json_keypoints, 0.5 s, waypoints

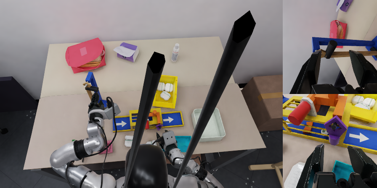R 262 -100 69, 85 25 -47, 29 -96 2, 37. L 360 172 261, 95 1 -30, -29 -22 -93, 45. Camera -49 21 1004, 49 -3 -87, -5 -100 1
{"right": {"points": [160.1, -130.1, 125.1, 253.5, -72.7, 68.5, 270.1, -127.4, 69.4]}, "left": {"points": [245.6, 171.7, 297.0, 350.5, 165.4, 230.7, 369.5, 179.6, 291.2]}}

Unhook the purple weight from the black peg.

{"right": {"points": [160.5, -128.3, 125.0, 253.9, -70.7, 68.5, 270.4, -125.4, 69.1]}, "left": {"points": [288.6, 125.4, 237.6, 393.6, 183.5, 207.1, 393.7, 183.4, 268.3]}}
